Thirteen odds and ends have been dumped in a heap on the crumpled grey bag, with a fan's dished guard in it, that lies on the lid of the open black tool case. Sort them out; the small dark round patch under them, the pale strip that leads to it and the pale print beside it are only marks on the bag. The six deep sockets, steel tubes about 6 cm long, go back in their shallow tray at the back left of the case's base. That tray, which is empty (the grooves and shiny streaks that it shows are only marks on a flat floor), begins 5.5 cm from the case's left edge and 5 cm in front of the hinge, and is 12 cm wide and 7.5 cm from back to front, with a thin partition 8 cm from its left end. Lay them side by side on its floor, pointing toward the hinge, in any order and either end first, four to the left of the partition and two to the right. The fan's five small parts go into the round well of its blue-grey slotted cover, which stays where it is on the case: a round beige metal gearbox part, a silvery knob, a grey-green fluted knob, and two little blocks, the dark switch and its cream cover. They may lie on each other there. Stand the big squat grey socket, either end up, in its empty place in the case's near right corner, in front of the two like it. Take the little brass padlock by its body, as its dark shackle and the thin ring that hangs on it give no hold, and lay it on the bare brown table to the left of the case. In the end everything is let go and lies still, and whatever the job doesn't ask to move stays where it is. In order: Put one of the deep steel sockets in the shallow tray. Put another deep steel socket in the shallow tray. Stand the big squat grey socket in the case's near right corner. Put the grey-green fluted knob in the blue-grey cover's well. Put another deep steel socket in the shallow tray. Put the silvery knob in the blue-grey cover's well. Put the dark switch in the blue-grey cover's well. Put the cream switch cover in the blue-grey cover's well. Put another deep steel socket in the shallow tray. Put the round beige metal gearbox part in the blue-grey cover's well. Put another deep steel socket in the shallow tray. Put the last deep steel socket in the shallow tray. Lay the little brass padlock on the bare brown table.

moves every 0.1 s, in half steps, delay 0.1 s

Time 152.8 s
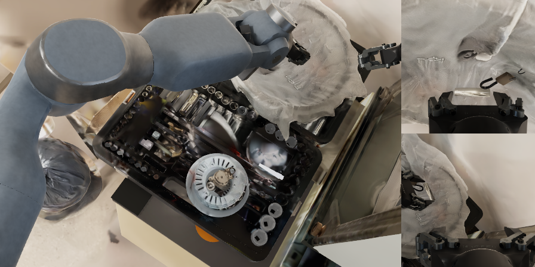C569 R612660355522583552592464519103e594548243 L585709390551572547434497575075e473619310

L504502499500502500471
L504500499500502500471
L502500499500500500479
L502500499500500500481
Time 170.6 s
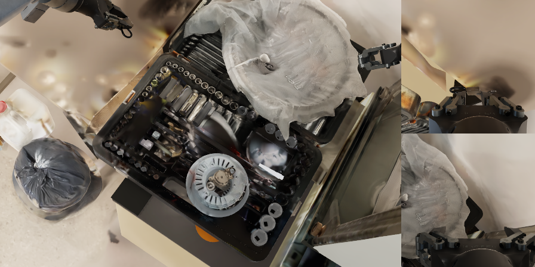C569 R612660355522583552592464519103e594548243 L487727402560577523463501593028e423615308

L486526512502502499490
L494526507
L493530505502502499490e527526504
L496520506e527522504
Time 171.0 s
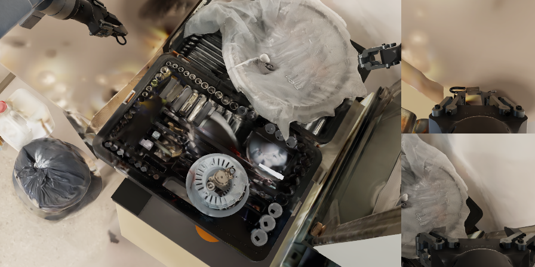C569 R612660355522583552592464519103e594548243 L485734402561576521465501594028e427623309

L491516506501504502490
L493514505
L497510508
L500506506
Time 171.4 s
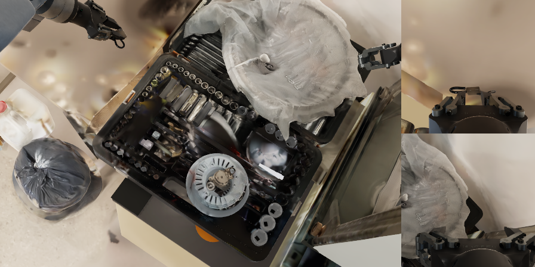C569 R612660355522583552592464519103e594548243 L483739402561577520467501594028e431628309

L501504504502502499490
L501506504
L500506504
L501500504
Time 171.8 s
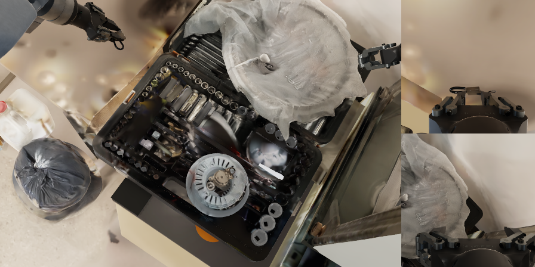C569 R612660355522583552592464519103e594548243 L483741402561577520468501595028e432630309

L501496504
L504494505
L504494505
L503494503
L503494503
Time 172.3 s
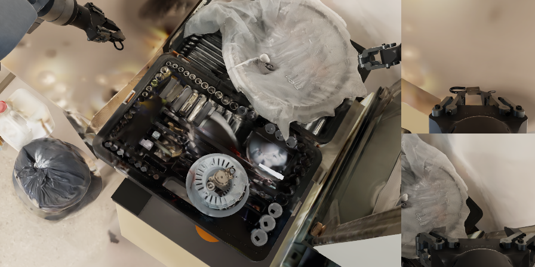C569 R612660355522583552592464519103e594548243 L483741403561577520467501595028e433631309

L503496501
L501496502
L501496502
L499496503
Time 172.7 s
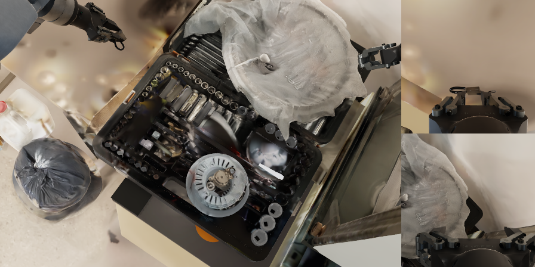C569 R612660355522583552592464519103e594548243 L484741403561576520468501595028e433631309

Le509502501
Le509502501
hold
hold
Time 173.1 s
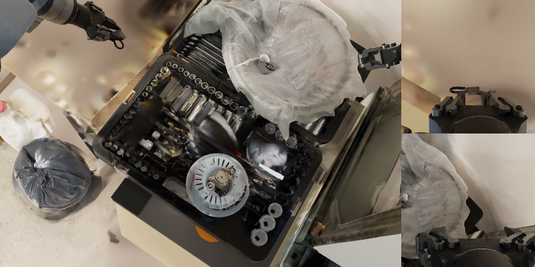C569 R612660355522583552592464519103e594548243 L483741403561577520468501595028e433630309

hold
hold
hold
hold
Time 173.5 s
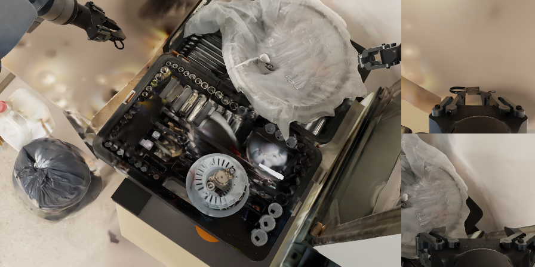C569 R612660355522583552592464519103e594548243 L483740403561576520468501595028e433630309

hold
L500506500
L500512500
L497516499
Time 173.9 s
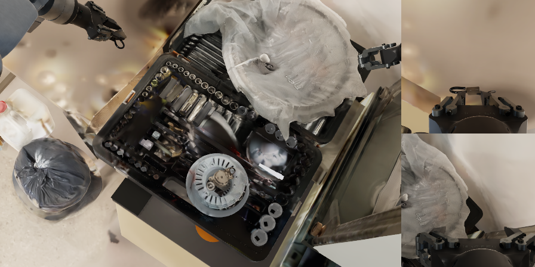C569 R612660355522583552592464519103e594548243 L484741403561576521468500595028e434631309

L497514499
L498506501499502498514
L500502500499502498512
L494500502502498499509e501494502
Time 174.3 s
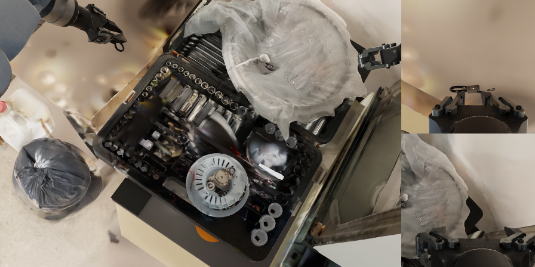C569 R612660355522583552592464519103e594548243 L484743403562576519469501595037e435634309

L496498500e497486503
L491496495
L494490496
L488474496
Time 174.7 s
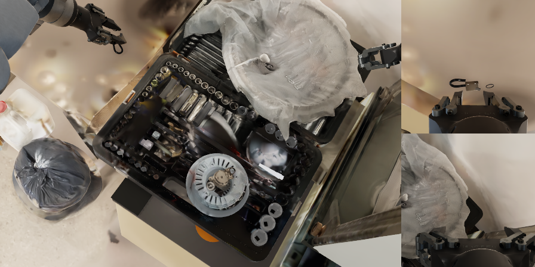C569 R612660355522583552592464519103e594548243 L483742403562576520468501595038e434631309

L484464493
L477434490
L472412483
L468398485
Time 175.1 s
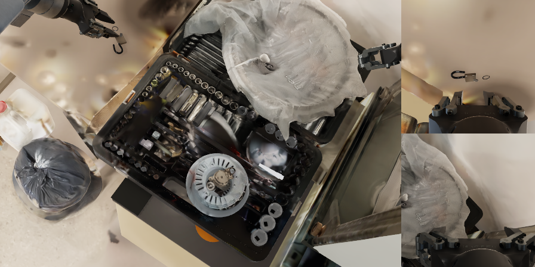C569 R612660355522583552592464519103e594548243 L479731402562576521468500595038e427619309

L473400481
L485446484
L497486493
L500510489
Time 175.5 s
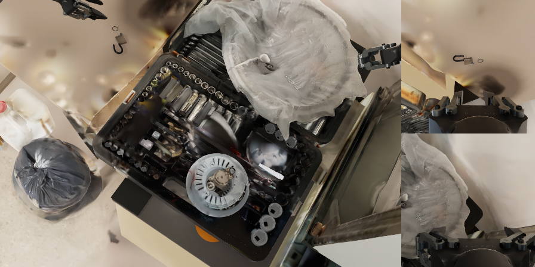C569 R612660355522583552592464519103e594548243 L474714401562575521468500595038e419604307

L498506494
L499506496
L497504497
L497504499
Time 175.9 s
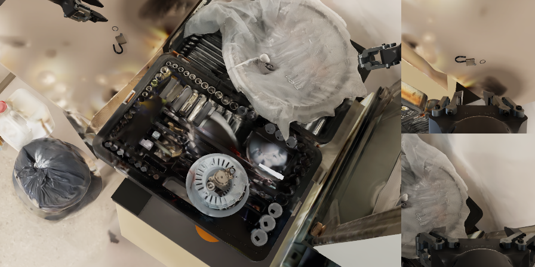C569 R612660355522583552592464519103e594548243 L474715400562576521468500595038e419604307

hold
hold
hold
hold
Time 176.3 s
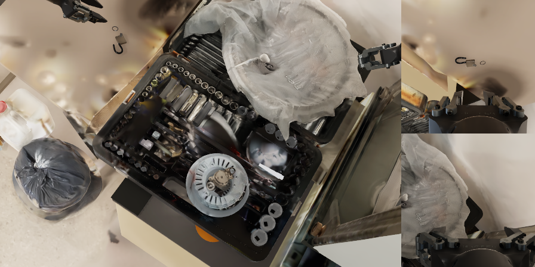C569 R612660355522583552592464519103e594548243 L474716400562576520468501595038e419604307

hold
hold
hold
hold
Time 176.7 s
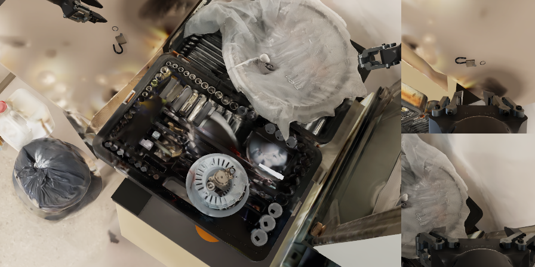C569 R612660355522583552592464519103e594548243 L474716400562576520468501595038e419604307

hold
hold
hold
hold
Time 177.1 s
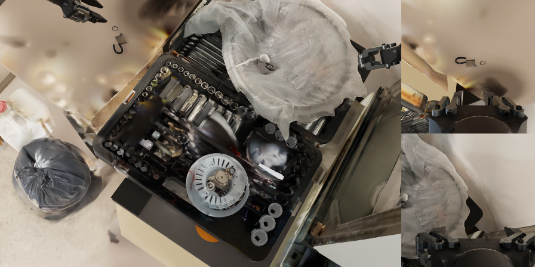C569 R612660355522583552592464519103e594548243 L474716400562576520468501595038e419604307

hold
hold
hold
hold
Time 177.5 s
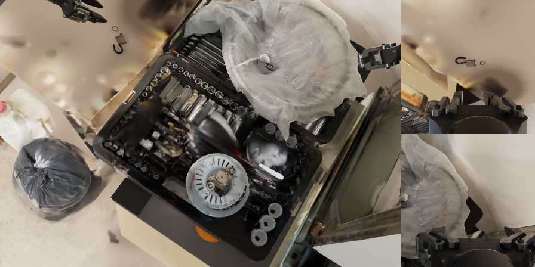C569 R612660355522583552592464519103e594548243 L474716400562576520468501595038e419604307

done
